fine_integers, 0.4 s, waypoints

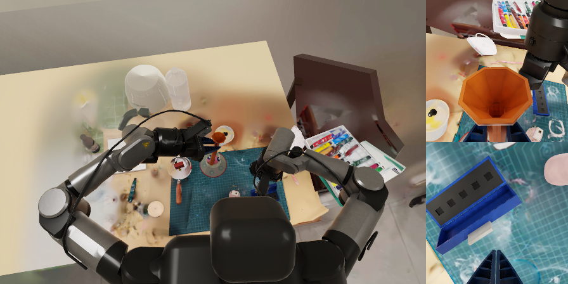R 339 -159 81, -9 6 -99, 32 95 3, 1. L 403 21 289, 17 -83 -53, -95 -28 14, 16. Camera 19 37 1217, 39 -1 -92, -3 -100 -1
33944,-15889,8123,-5000,-30051,-641,89,40266,2078,28919,18719,-12955,9127,1567

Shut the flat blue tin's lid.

33737,-16082,7323,-4269,-30433,-109,200,38770,10935,28519,17517,-8158,10017,0
